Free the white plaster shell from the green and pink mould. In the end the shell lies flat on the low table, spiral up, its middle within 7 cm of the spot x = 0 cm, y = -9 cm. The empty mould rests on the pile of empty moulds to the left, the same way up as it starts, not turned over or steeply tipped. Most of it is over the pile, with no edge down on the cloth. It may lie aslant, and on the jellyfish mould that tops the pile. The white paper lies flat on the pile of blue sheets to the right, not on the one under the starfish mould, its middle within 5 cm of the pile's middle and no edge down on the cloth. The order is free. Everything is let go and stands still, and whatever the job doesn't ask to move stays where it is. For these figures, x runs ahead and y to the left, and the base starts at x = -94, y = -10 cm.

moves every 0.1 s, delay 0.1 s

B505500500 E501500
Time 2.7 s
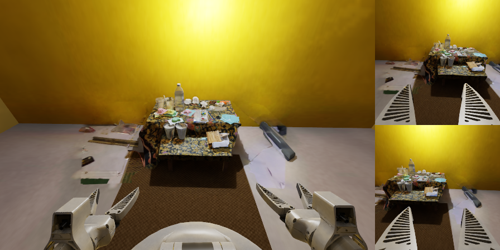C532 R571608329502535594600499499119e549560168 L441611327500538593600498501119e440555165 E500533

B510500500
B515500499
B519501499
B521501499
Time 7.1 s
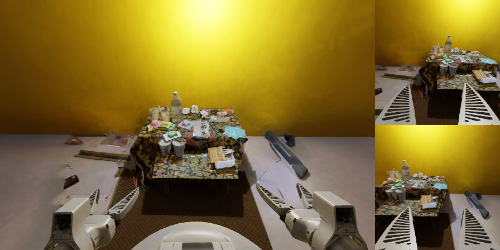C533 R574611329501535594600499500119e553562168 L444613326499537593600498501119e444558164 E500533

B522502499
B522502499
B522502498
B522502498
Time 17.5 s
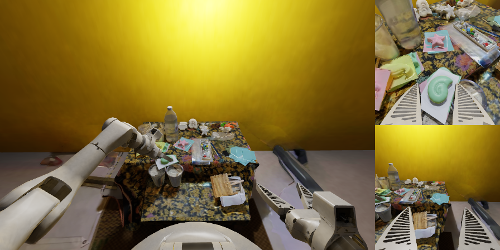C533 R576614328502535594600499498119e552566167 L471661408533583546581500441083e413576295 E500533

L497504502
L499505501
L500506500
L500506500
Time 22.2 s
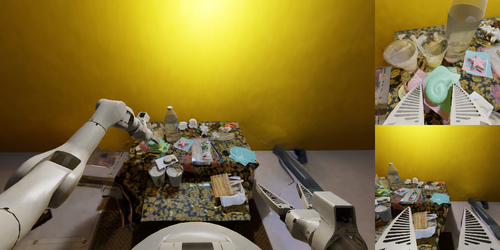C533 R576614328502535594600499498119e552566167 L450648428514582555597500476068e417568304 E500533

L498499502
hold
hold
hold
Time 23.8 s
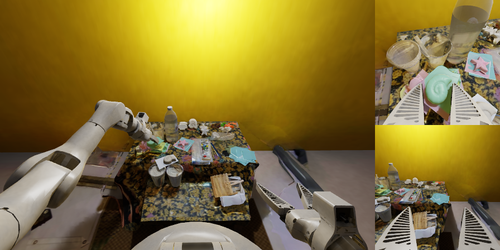C533 R576614328502535594600499498119e552566167 L449649429513582556597500477068e417567304 E500533

L500508498
L500509499e499496502
L500508499e499494502
L500500500
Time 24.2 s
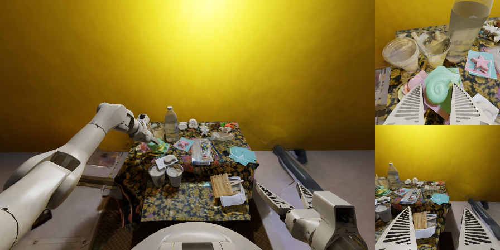C533 R576614328502535594600499498119e552566167 L449651429513582556597500477068e417567304 E500533

L500500500
hold
hold
L500502499500500500514
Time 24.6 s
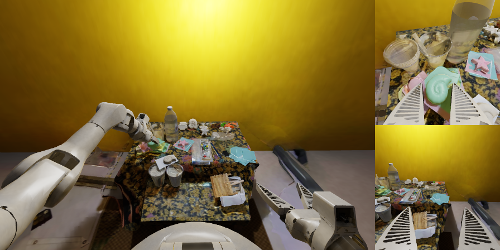C533 R576614328502535594600499498119e552566167 L449651430513582556597500477067e417566305 E500533

L500502498500500500514
L500502499500500500509
hold
hold
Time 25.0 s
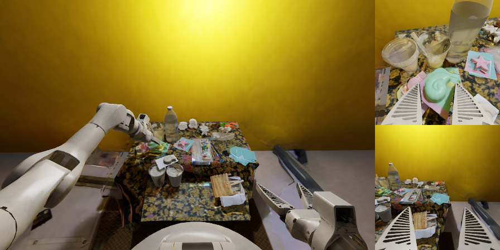C533 R576614328502535594600499498119e552566167 L449651429514582556597500477079e417566304 E500533

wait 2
L500490499
L500480498
L500475497
L500475497
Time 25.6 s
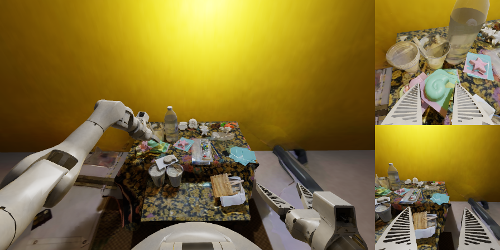C533 R576614328502535594600499498119e552566167 L449647429514582556597500477079e416566304 E500533

L511484488500506500500
L522496479500511500500e485497491
L524505473499512501500
L520503475500511501500
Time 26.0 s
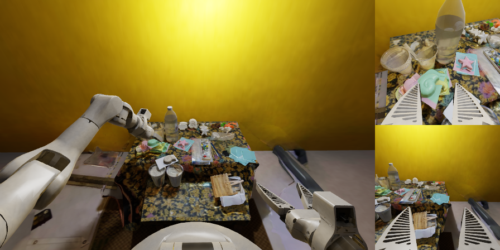C533 R576614328502535594600499498119e552566167 L455641423519582555595500468079e412565302 E500533

L525503473500512500500
L525506472499512501500e486493492
L525507473499513501500e487488495
L519502480501512501500
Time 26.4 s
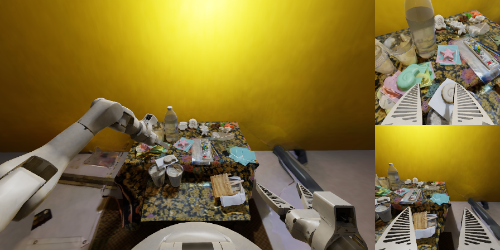C533 R576614328502535594600499498119e552566167 L466644412528582550588499452079e408564298 E500533

L518501483501511500500
L511501489500507500500
L504508495500503500495
L502512499501501500495
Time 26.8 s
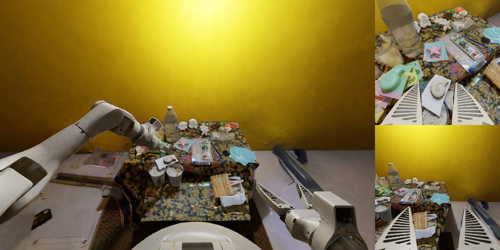C533 R576614328502535594600499498119e552566167 L472645406533582546581500442079e405562297 E500533

L503516497e499498500
L502515496e499496501
L498507502
L500505502
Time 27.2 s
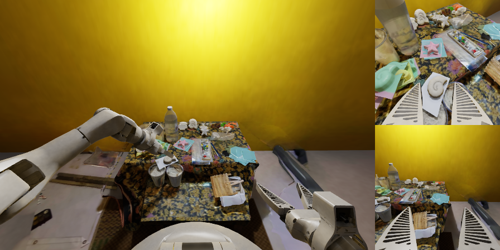C533 R576614328502535594600499498119e552566167 L473651405534582546581500441075e404562297 E500533

L501506499
L501507498
L501508498
L501507499
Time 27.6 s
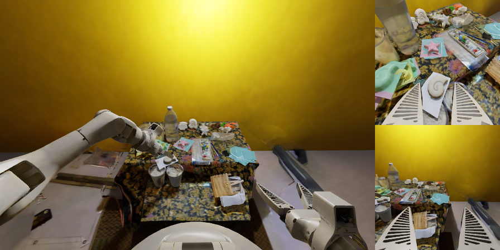C533 R576614328502535594600499498119e552566167 L473652405534582547581500441075e404562297 E500533

L501506499
L501504499
L500503500e500496503
L500502500e500495503
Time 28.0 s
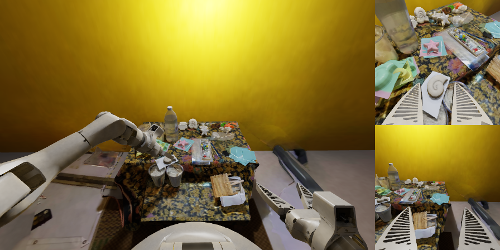C533 R576614328502535594600499498119e552566167 L474654404534582546581500441075e405563297 E500533

L498498503
L499498502
hold
hold
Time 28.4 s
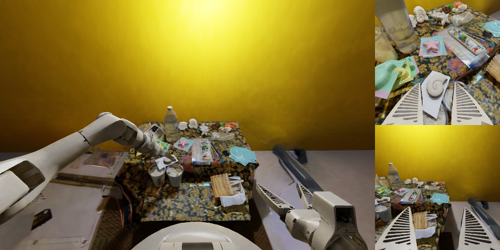C533 R576614328502535594600499498119e552566167 L474654405534582546581500441075e405562297 E500533

L500508506500501501500
L501514510
L503513512
L503509510
L503509505
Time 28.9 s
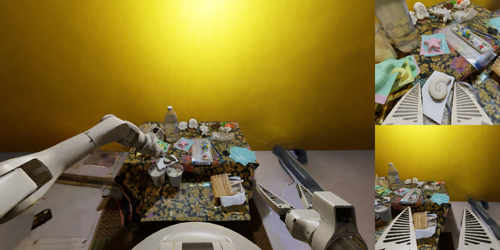C533 R576614328502535594600499498119e552566167 L473659408533582546581501441075e407562299 E500533

L503508502
L503508500
L502508500
L502508499
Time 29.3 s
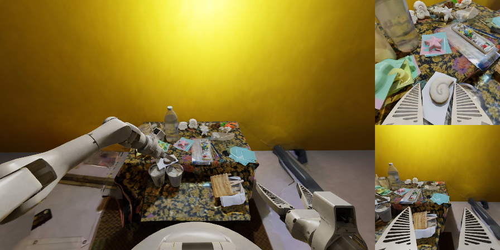C533 R576614328502535594600499498119e552566167 L474662410533582547581501441075e409563301 E500533

L502507499
L502508498
L502507498
L502505498499501500494
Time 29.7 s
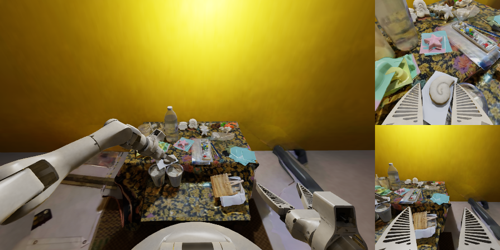C533 R576614328502535594600499498119e552566167 L474664410533582547581501441075e410563301 E500533

L502503499499501500494
L502501500500500500488
L501500500500500500488
L501500500500500500488
